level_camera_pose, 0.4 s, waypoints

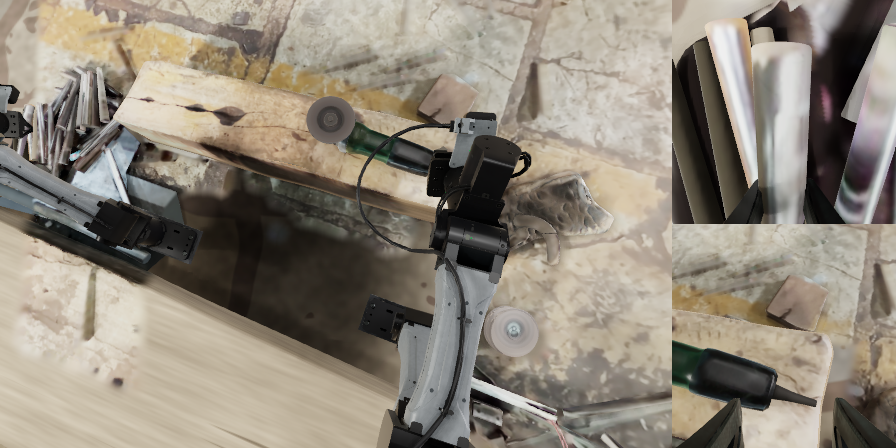R 135 663 195, 6 72 69, 100 0 -8, 45. L -957 943 386, -13 96 23, 99 14 -3, 20. Camera 872, -10 99 12, 99 10 0
R534666299506572569600500492045 L261736346487596523599514497020

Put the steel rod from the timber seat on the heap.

R534666299506572569600500492044 L256732350482594529598519499000
